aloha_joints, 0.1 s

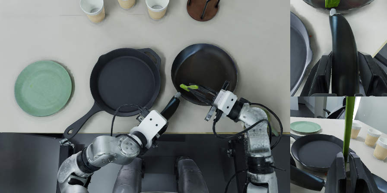R joints -19 -35 0 -2 31 6 54, 321 -92 145, 50 86 -6, 86 -48 17, 6. L joints -35 31 -29 -36 -80 72 44, 247 -15 66, 54 -54 -65, -70 -71 0, 31. Camera 149 8 865, 20 3 -98, 0 -100 -3
[-0.607, 0.545, -0.501, -0.621, -1.389, 1.251, 0.768, 0.38, -0.338, -0.619, 0.001, -0.037, 0.540, 0.096, 0.939, 0.07]

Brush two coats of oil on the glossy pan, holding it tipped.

[-0.607, 0.545, -0.501, -0.621, -1.389, 1.251, 0.768, 0.00, -0.302, -0.600, 0.002, 0.028, 0.501, 0.007, 0.957, 0.00]
